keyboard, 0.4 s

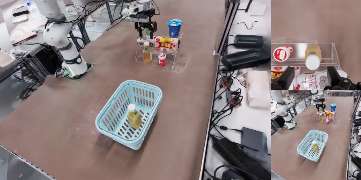R 11 531 958, 0 100 0, -89 0 45, 63. Camera 743, -9 74 66, 99 12 0

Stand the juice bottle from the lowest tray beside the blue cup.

> a2 f40
